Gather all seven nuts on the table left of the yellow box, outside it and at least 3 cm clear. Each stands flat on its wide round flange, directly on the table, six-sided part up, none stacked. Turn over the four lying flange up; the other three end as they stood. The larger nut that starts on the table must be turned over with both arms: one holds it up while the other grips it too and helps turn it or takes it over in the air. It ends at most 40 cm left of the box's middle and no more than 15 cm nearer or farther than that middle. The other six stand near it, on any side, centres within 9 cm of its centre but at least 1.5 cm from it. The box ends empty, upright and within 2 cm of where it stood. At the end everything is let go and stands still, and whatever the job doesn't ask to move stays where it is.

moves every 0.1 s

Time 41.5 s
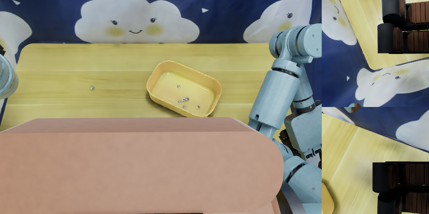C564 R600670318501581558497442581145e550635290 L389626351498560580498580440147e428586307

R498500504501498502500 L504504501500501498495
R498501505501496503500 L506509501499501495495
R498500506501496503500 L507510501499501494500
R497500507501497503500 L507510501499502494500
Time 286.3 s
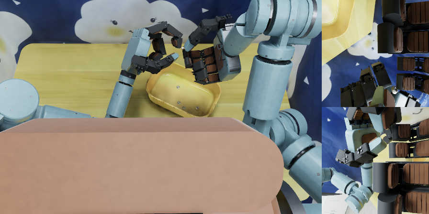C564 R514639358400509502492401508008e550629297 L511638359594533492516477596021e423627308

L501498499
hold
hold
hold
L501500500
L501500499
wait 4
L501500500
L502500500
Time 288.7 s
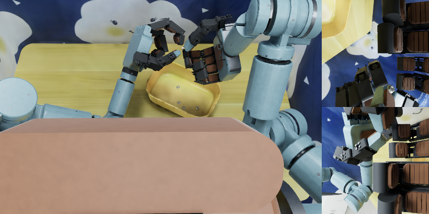C564 R514639358400509502492401508008e550629297 L513637361594533492517476596021e422627308

L500499502
L500499502
L501500501
L502500500
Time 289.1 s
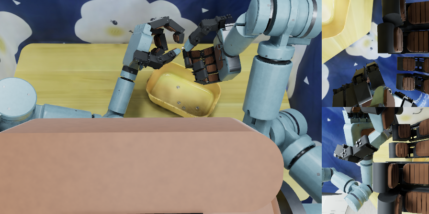C564 R514639358400509502492401508008e550629297 L512637362594534493516476596021e422627308

L502500499
hold
L501500500
L502500500
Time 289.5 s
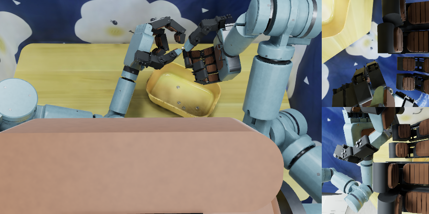C564 R514639358400509502492401508008e550629297 L513636361594534493516476596021e423627307

L502500499
L502500499
L503500500
hold
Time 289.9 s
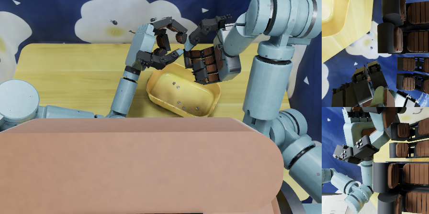C564 R514639358400509502492401508007e550629297 L514636361594533492516476596021e424628307

hold
hold
hold
hold
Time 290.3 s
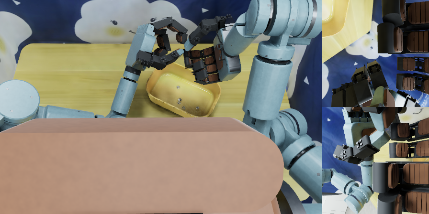C564 R514639358400509502492401508007e550629297 L514636361594533492516476596021e423627307

hold
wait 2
R503501498500498499522 L494499502499499501500
R505503497500497498522 L488499504
R506503497500498498509 L487499505500499502500
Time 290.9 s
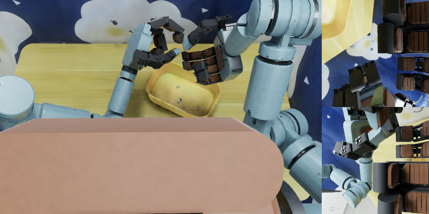C564 R515639357401510499490401508026e551629297 L512637362593535493516478596021e421626309

R506503496500498498500 L487499506
R506504497500498498500 L487498505500500502500
R505504497500497498500 L487499505
R505503497500497497500 L487499506500499502500
